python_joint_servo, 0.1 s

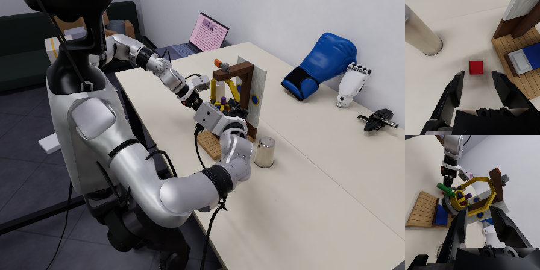R joints -32 -68 29 4 12 -45 23, 309 -92 203, 43 90 -9, 47 -14 87, 39. L joints -74 60 -85 -3 -109 20 32, 357 122 50, 62 -18 -76, -27 -96 1, 51. Camera -11 -546 585, 36 67 -65, 88 -48 -1
right.servo_j([-0.552, -1.181, 0.509, 0.073, 0.218, -0.782, 0.399])
right.gripper.move(0.039)
left.servo_j([-1.298, 1.052, -1.478, -0.049, -1.905, 0.341, 0.555])
left.gripper.move(0.051)

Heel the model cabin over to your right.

right.servo_j([-0.528, -1.213, 0.436, -0.045, 0.033, -0.701, 0.259])
right.gripper.move(0.038)
left.servo_j([-1.293, 1.050, -1.475, -0.052, -1.899, 0.341, 0.563])
